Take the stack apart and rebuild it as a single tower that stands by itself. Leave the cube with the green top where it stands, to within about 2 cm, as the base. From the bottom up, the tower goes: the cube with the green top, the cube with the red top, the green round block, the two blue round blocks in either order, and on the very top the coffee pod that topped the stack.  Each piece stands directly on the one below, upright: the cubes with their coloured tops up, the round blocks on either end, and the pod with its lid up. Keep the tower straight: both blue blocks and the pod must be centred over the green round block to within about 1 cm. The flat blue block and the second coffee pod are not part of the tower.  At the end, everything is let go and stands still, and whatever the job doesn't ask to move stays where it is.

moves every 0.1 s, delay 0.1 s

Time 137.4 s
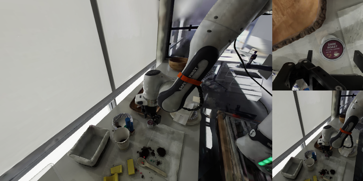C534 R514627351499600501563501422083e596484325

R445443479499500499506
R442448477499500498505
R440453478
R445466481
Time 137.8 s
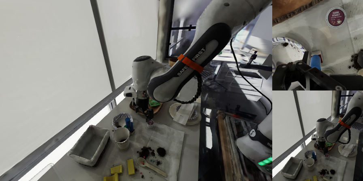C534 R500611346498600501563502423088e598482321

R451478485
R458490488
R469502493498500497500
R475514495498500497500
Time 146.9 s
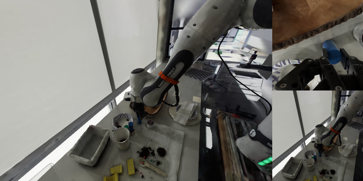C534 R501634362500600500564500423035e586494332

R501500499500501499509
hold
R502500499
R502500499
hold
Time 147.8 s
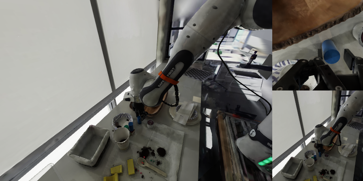C534 R501634362501600500563500422046e586494331

R500478500500500500518
R494463493500500500533
R490450484500500501524
R483455471500500501523
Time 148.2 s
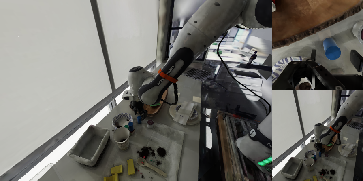C534 R499629361501600500563500422074e587492330

R479466463500500501514
R483480466499500500505
R484494470
R486502477
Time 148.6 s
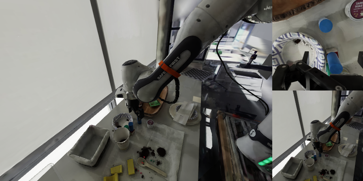C534 R492620351500600500563500423088e588490326

R487505482
R489506488
R491509492
R493511494
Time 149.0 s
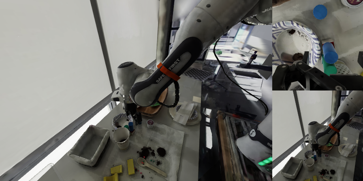C534 R489622345501600500563499422088e586491325

R494512496
R494512496
R494510497
R494509498
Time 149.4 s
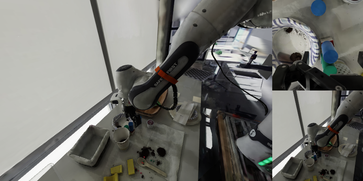C534 R488625344502600499563498422088e584493325

R494509499
R495510500
R495508501
R495506501
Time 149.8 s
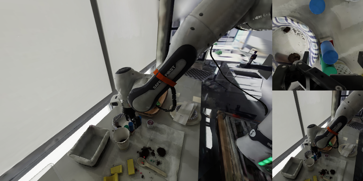C534 R488626343503600499563497422088e583494325

R494504502501499503500
R494502502501499503500
R494502502501499503500
R496502502
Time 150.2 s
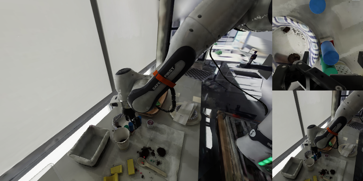C534 R488627343502600499563498422088e583494325

R498502501
hold
hold
hold
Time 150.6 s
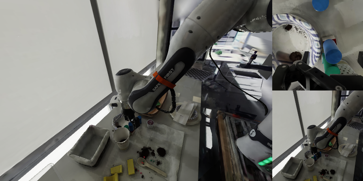C534 R487628344500600500563500423088e582495325

R502499501
R502499501
R502499500
hold
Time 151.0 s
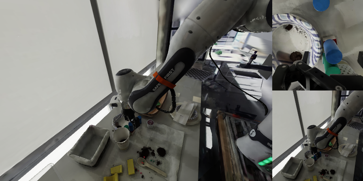C534 R487628344500600500563500423088e582495325

hold
hold
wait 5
R501499500501500500460
R501499500501500500460
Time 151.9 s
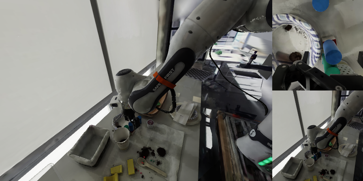C534 R487628344500600500563500423080e582495325

R501499500500500500460
R501498500500500500460
R500498500500500500460
R500498500500500500460
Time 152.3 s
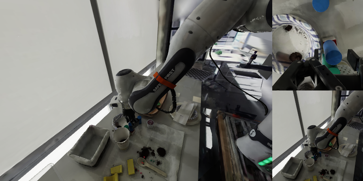C534 R487628344500600500563500423042e583495325

R501499500500500500460
R501500500500500500462
R501500500500500500471
R500500500500500500471
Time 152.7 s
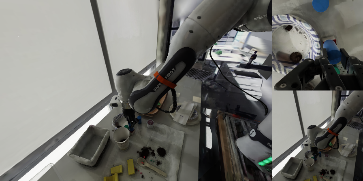C534 R487627344500600500563500423029e583494325

R500500500500500500471
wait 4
R502488502500498500490
R505475503500496500490
R520474507500489500490
R536476509500482499490
R538484508499483498490
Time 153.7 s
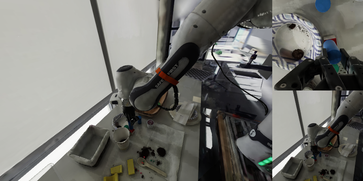C534 R489622345499600501568502427029e586491325

R537502505499481498490
R531514502499481499490
R525523500499481500490
R516520500499485500490
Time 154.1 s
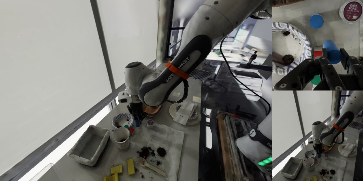C534 R499623347500600500579500439029e591487325

R510518501500485500490
R504516501500485500490
R501516501500485501490
R499517501499487501490
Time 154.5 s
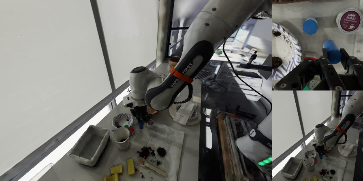C534 R503627347501600501586500449029e591487326

R498517502499488501490
R497517503499489500490
R496516503499489500490
R495516502499489500490
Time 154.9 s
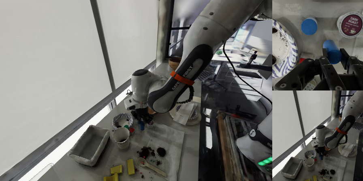C534 R505631347501600501591499458029e591488327

R494515502499491501490
R493512502499493501490
R493510502499495501490
R493508502499496500490
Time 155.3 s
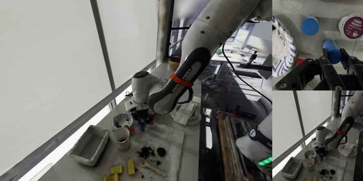C534 R505633347501600501592500462029e590489328

R493507502499497500490
R493506502499497500490
R493506502499497500490
R493506503
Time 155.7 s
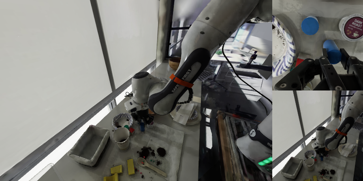C534 R505633346501600500593499463029e589490328

R493505503
R495503502
R497501501
hold
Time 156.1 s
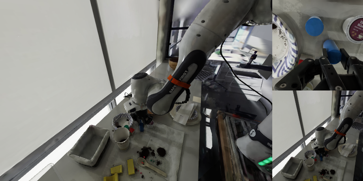C534 R503635347500600500594499465029e588491330

hold
R501498499
R502498499
R502499500
R502499500
R502499500
R502499500
R502499500
R502499500
R502499500500500500516
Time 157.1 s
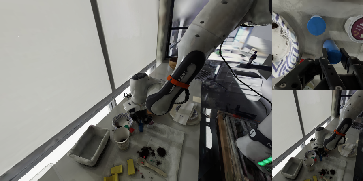C534 R503635347500600500594500465029e588491330

R502499500500500500516
R502499500500500500516
R502499500500500500509
R502499500
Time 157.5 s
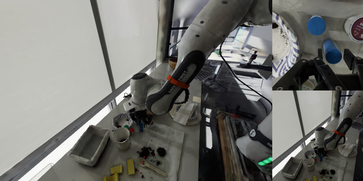C534 R503635347500600500594500465045e588491330

R502499500
R502499500
R502499500
R502499500
R502499500
R502498500
R498485499500500500521
R494472497500500500521
R477461491500499500540
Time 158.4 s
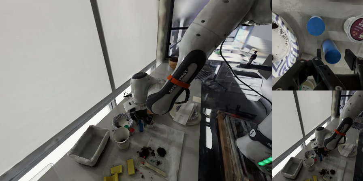C534 R503632348500600500594500465057e589490329

R460455483500498500531
R450464479499498500522
R449478479499499499513
R454493481
